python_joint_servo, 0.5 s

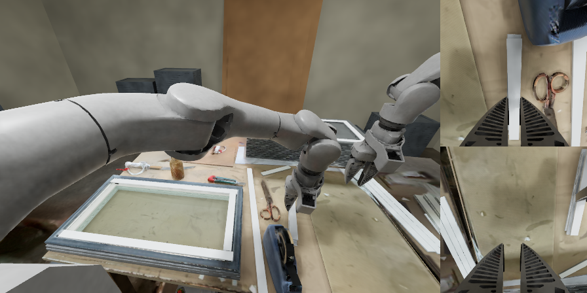R joints 45 -65 -146 -83 -30 55 40, 262 -450 131, 17 -5 -98, 26 96 -1, 33. L joints -3 -21 111 -51 17 -27 -62, 220 -234 36, 25 -7 -97, 28 96 0, 22. Base. Camera -234 28 573, 86 1 -51, 1 -100 -1
right.servo_j([0.784, -1.136, -2.556, -1.451, -0.531, 0.959, 0.696])
right.gripper.move(0.033)
left.servo_j([-0.049, -0.366, 1.938, -0.896, 0.289, -0.473, -1.076])
left.gripper.move(0.022)
base.move(0.000, 0.000, 0.000)

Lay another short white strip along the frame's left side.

right.gripper.move(0.034)
left.servo_j([-0.203, -0.201, 1.842, -1.115, 0.186, -0.475, -1.185])
left.gripper.move(0.020)
